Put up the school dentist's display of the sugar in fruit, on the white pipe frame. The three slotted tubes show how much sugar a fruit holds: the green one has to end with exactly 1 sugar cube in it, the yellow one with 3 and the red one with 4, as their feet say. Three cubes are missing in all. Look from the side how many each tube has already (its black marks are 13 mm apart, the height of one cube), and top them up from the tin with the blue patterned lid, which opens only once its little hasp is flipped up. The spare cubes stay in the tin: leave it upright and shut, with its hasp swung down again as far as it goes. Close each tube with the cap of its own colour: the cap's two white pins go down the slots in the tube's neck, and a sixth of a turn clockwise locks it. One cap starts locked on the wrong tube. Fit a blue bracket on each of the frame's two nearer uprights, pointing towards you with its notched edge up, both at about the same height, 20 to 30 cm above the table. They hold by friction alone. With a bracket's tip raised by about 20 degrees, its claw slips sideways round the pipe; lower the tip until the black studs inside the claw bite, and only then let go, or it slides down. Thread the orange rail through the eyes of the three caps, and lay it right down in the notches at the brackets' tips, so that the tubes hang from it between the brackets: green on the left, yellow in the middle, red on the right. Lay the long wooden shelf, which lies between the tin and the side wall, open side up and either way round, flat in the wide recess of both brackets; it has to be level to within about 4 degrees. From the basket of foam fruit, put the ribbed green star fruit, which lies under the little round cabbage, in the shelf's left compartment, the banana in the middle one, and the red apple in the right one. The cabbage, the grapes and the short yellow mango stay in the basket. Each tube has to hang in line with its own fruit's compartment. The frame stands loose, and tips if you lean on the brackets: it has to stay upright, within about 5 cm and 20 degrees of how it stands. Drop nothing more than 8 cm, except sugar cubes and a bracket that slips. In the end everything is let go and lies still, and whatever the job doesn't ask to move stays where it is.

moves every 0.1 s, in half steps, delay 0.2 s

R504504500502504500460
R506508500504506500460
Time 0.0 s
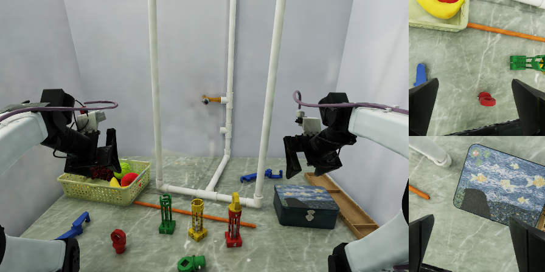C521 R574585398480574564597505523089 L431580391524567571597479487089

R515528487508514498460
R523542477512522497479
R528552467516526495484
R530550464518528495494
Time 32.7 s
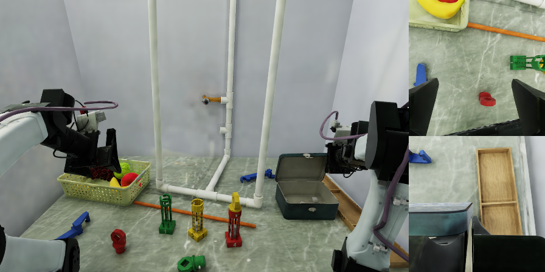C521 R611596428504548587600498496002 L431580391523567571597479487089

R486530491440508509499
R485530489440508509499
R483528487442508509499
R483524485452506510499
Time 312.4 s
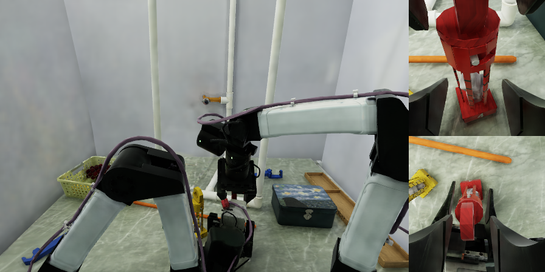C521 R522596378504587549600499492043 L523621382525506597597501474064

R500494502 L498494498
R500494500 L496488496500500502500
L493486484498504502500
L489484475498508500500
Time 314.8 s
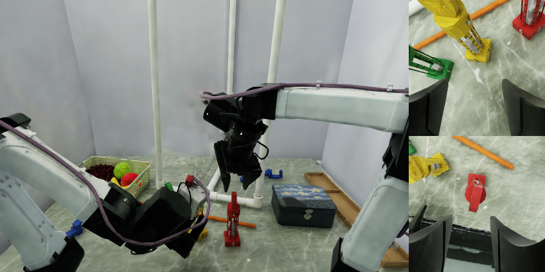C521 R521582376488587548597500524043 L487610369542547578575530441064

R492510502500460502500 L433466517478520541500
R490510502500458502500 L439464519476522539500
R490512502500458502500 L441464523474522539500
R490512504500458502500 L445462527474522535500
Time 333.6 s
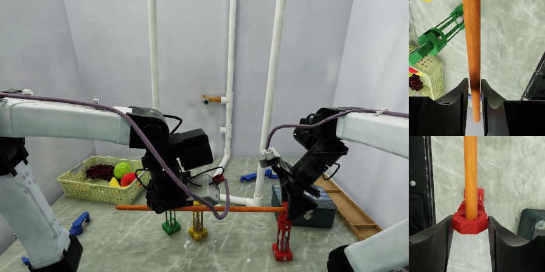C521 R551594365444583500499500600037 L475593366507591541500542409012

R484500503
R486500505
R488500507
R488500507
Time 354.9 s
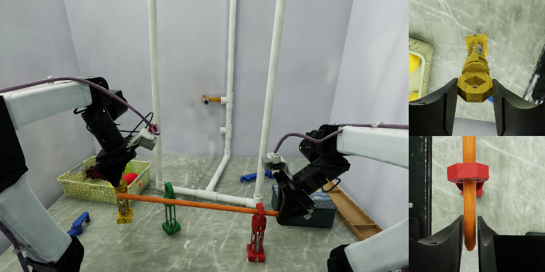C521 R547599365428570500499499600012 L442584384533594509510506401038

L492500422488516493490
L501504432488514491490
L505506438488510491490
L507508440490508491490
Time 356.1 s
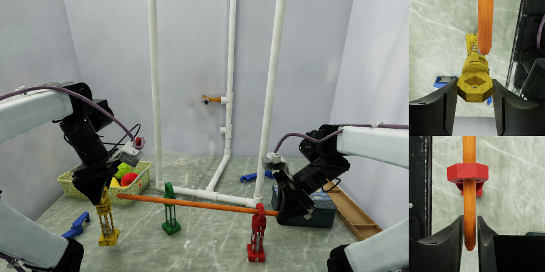C521 R547598365428569500499499600012 L439586368533594502501502400038

L519502483496504490490
L515502483496502490490
L515500483496502490490
L515500483496502490490
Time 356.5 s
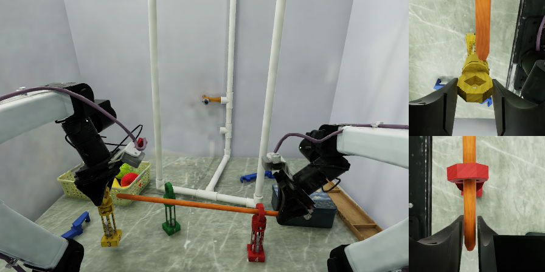C521 R547598365428569500499499600012 L440587368533594502500502400038

L515500483496502490490
L513500485496502492490
L509500490496502494490
L506500492
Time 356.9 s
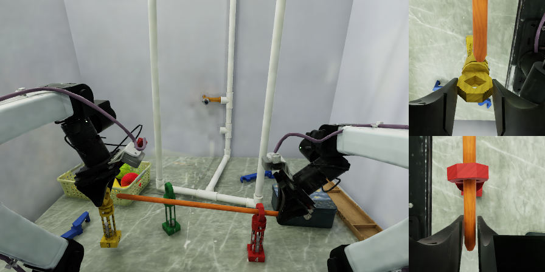C521 R547598365428569500499499600012 L440587367535594501500501400038

L502500494
L500502494
L498502496
hold
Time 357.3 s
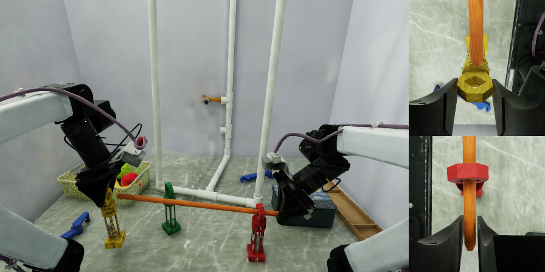C521 R547598365428569500499499600012 L442586367537593501499501400038

hold
hold
hold
hold
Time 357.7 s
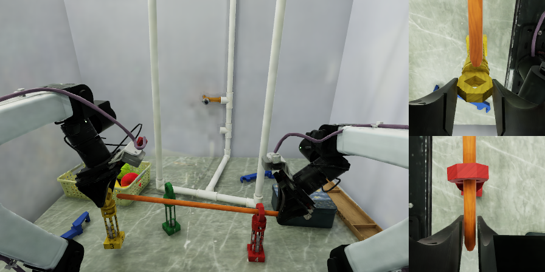C521 R547598365428569500499499600012 L442587366537593500499501400038

hold
hold
hold
hold
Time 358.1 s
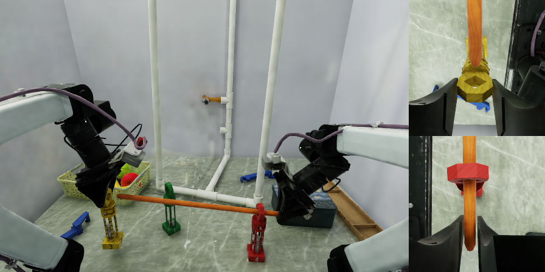C521 R547598365428569500499499600012 L442587366537593500499500400038

hold
hold
hold
hold
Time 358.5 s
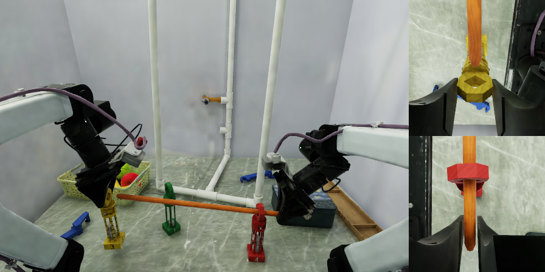C521 R547598365428569500499499600012 L442587366537593500499500400038

hold
hold
hold
hold
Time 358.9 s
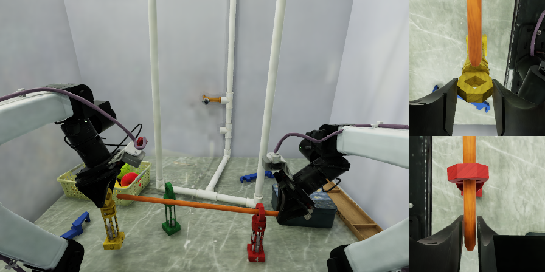C521 R547598365428569500499499600012 L442587366537593500499500400038

L506494500
L514490497
L520488497
L520488501
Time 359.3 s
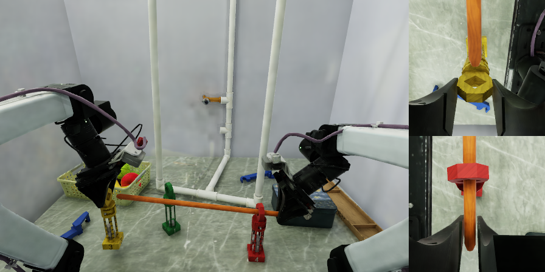C521 R547598365428569500499499600012 L442587366537593499498500400038

L512486505504494500490
L506486510506492500490
L503486512506494500490
L503486512508496500490
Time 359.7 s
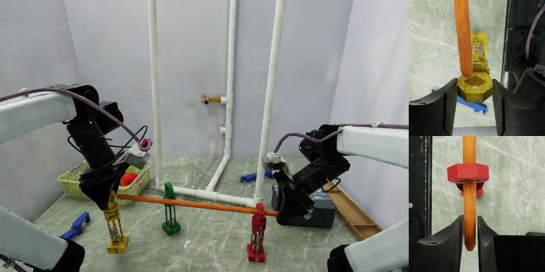C521 R547598365428569500499499600012 L445587364537593496498497400038

L503486512508496500490
L503486512508496500490
L501486512508498500490
L501490512508498500490
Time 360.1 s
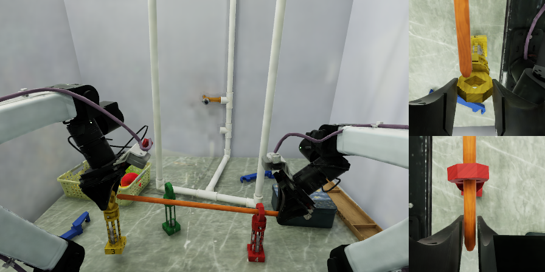C521 R547598365428569500499499600012 L445586364536593497499497400038

L500494508
L500498506
L502498504
L502498504
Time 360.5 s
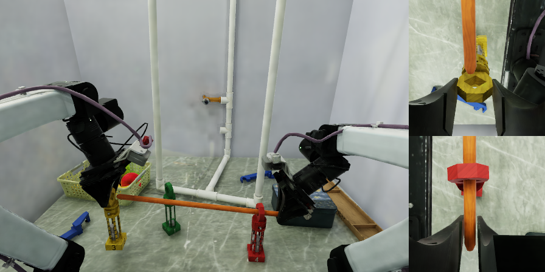C521 R547598365428569500499499600012 L445585365536593499500499400038

hold
hold
hold
hold
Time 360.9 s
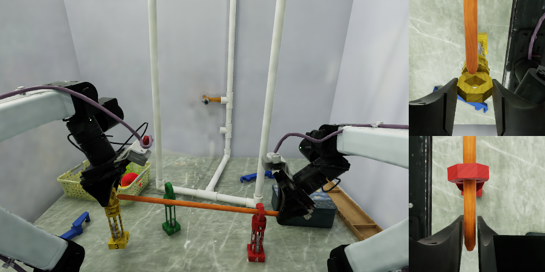C521 R547598365428569500499499600012 L445585365536593500500500400038

hold
hold
hold
hold
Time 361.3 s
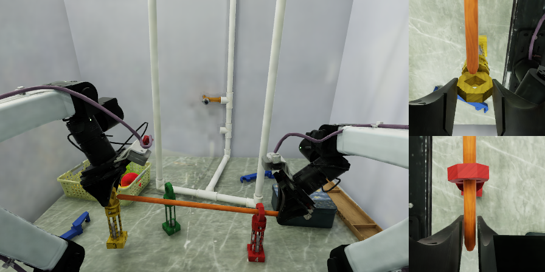C521 R547598365428569500499499600012 L445585365536593500500500400038

hold
hold
hold
hold
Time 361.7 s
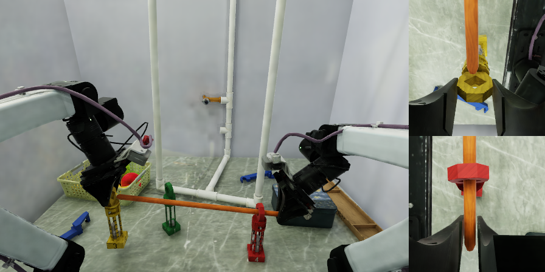C521 R547598365428569500499499600012 L445585365536593500500500400038

L500502502
L500504506
L500504506
L500504504
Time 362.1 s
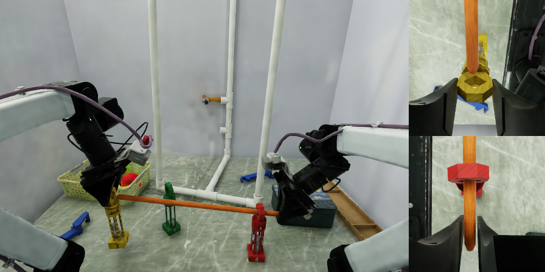C521 R547598365428569500499499600012 L445585366536593500500500400038

L500504502
L500504502
L500504500
L500504500
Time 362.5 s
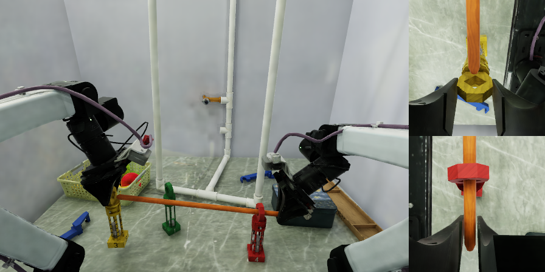C521 R547598365428569500499499600012 L445585366537593501500501400038

L500504500
L500504500
L500504500
L500504500
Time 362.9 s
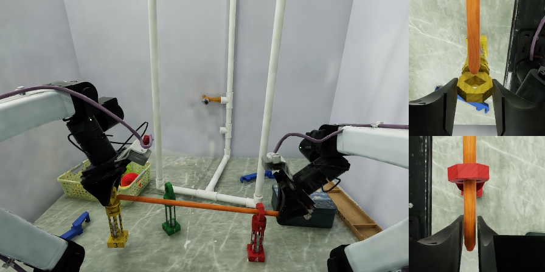C521 R547598365428569500499499600012 L445585366536593501500501400038

hold
hold
hold
hold
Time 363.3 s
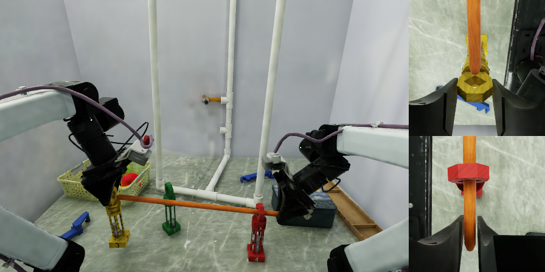C521 R547598365428569500499499600012 L445585366536593501499501400038

hold
hold
hold
hold
hold
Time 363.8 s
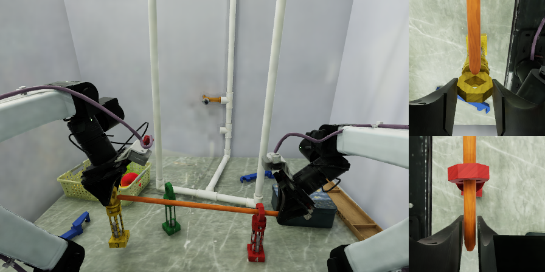C521 R547598365428569500499499600012 L445585366536593501499501400038

hold
hold
hold
hold
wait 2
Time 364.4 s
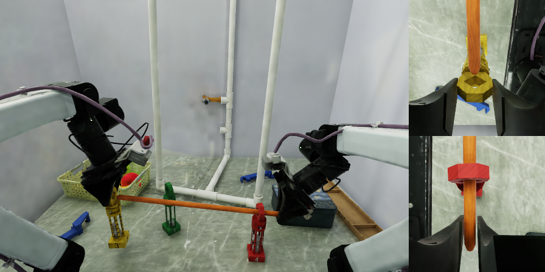C521 R547598365428569500499499600012 L445586366536593500499500400038

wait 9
L504502500
L508504502
L514504501
L518504501
L518502501
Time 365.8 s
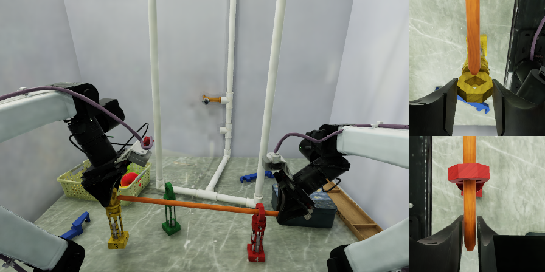C521 R547598365428569500499499600012 L445586366536593500499500400038

L518502501
L518502501
L516502501
L516502501
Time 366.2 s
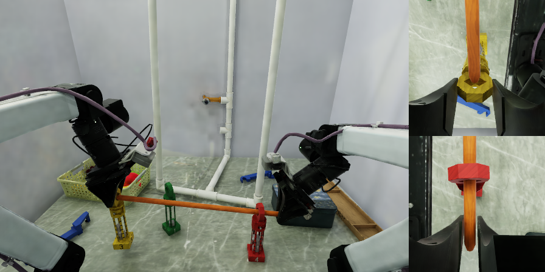C521 R547598365428569500499499600012 L448586366537593499498500400038

L516502503
L514502503
L514502503
L514502503
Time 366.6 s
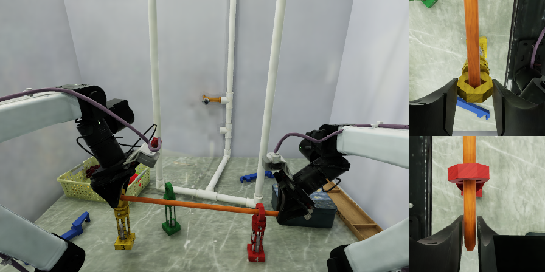C521 R547598365428569500499499600012 L451587366538593499498500400038

L512502503
L512502503
L512502505
L512502505
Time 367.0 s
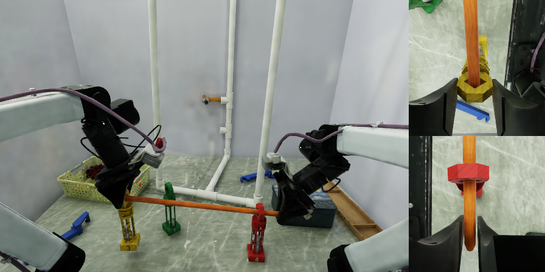C521 R547598365428569500499499600012 L453587366538593499498499400038

L512502505
L512500505
L508500506
L504500506
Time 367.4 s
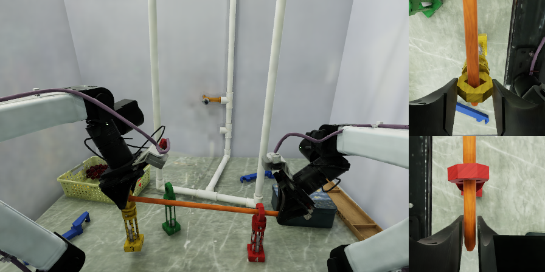C521 R547598365428569500499499600012 L455587365537593498498499400038

L502498508
L500498508
L500498506
L500498506
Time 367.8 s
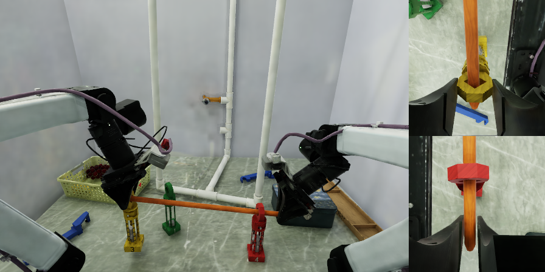C521 R547598365428569500499499600012 L456588365537593498499499400038

L500498506
L500498504
hold
hold
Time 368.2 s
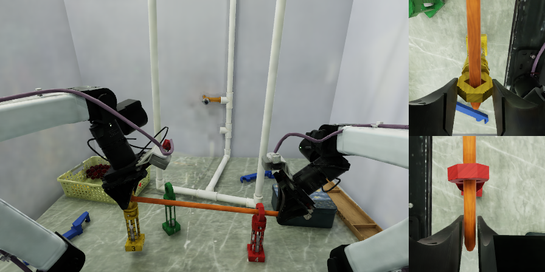C521 R547598365428569500499499600012 L456588366536593500500500400038

hold
L508498500
L518500499
L536502500500502498490
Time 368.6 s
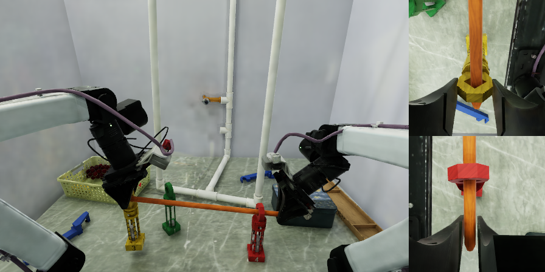C521 R547598365428569500499499600012 L456588366536593500500500400038

L548504502
L558504505
L562502507500494496490
L567500509502494496490
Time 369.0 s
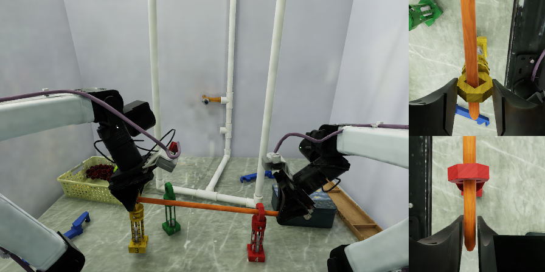C521 R547598365428569500499499600012 L461589365535594498497499400038

L569496511504492494490
L571494513504494494490
L571494513504492494490
L571494513504494494490
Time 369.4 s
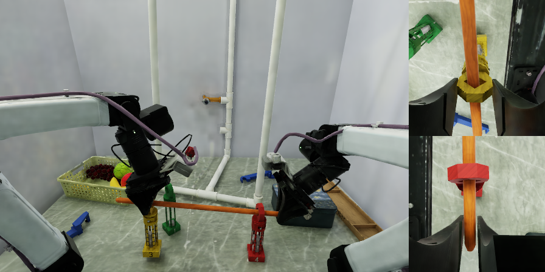C521 R547598365428569500499499600012 L471591364534594497497498400038

L573494512506494494490
L573492512506494494490
L573492512506494494490
L571492513504494494490
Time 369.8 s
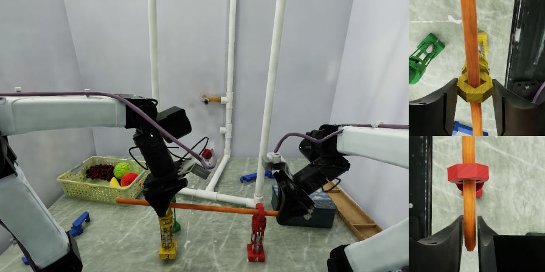C521 R547598365428569500499499600012 L481593365534594498497498400038

L565492513504494494490
L555490511504496494490
L547490512506496494490
L541488510506498494490
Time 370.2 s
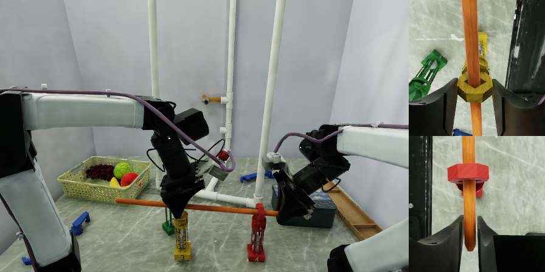C521 R547598365428569500499499600012 L488594365533594498498498400038

L537488510506498494490
L535488510504498494490
L533488510504498494490
L531488511504498494490
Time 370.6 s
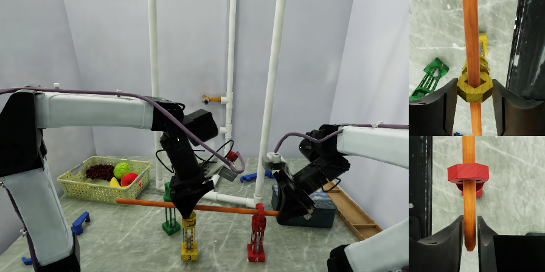C521 R547598365428569500499499600012 L493594365534594499499499400038

L531488511504498494490
L529488511504498494490
L522488509504498494490
L518488509504500494490
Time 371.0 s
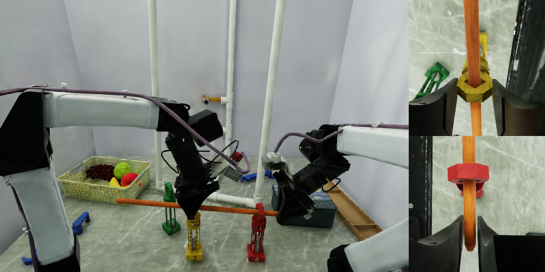C521 R547598365428569500499499600012 L496594365534594498499499400038

L514486509506500494490
L512486509504500494490
L512488509504500494490
L512488509504500494490
L512488509504500496490
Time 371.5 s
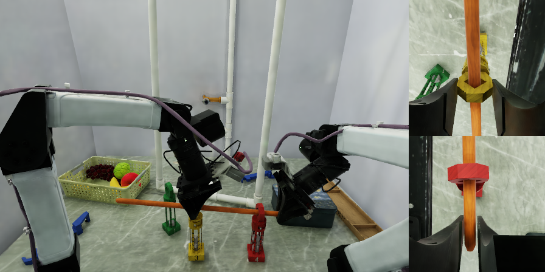C521 R547598365428569500499499600012 L497594365534594499500499400038

L508490508
L504496504
hold
hold
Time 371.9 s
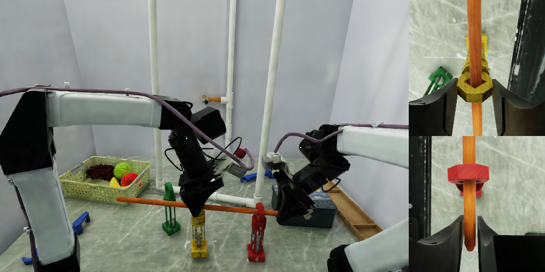C521 R547598366428569500499499600012 L499593366536593500500500400038

hold
hold
hold
hold
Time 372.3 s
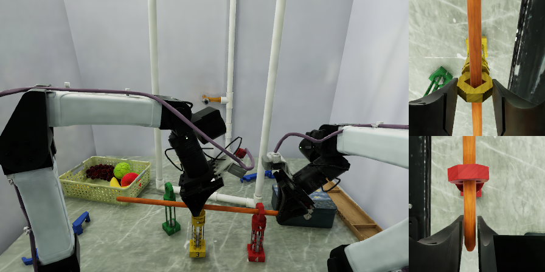C521 R547598366428569500499499600012 L498593366536593500500500400038

hold
hold
hold
hold
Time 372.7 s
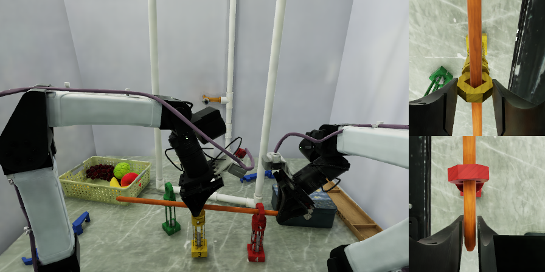C521 R547598366428569500499499600012 L498593366536593500500500400038

hold
hold
hold
hold
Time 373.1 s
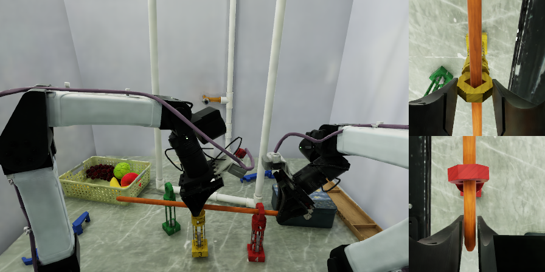C521 R547598366428569500499499600012 L498593366536593500500500400038

hold
hold
hold
hold
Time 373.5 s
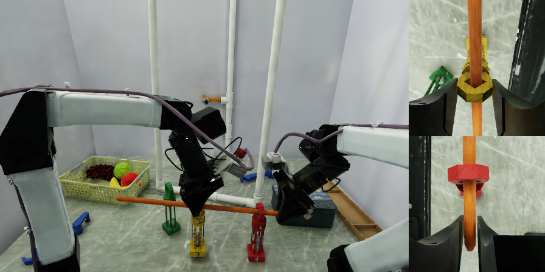C521 R547598366428569500499499600012 L498593366536593500500501400038

hold
hold
hold
hold
